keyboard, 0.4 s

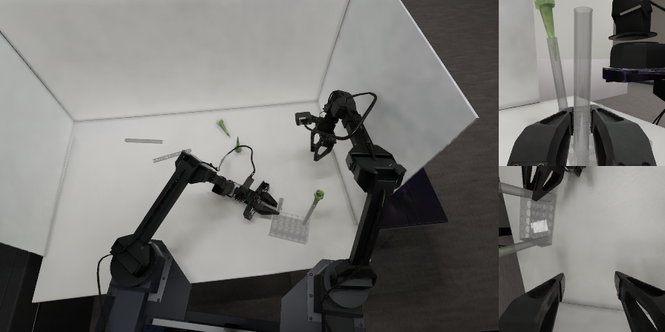R 246 811 503, -24 88 -41, 4 43 90, 51. L 116 918 333, 85 -18 -49, -50 0 -87, 14. Camera 990, 2 87 49, 100 -2 0

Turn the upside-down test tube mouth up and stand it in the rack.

L> d1 f2 x14
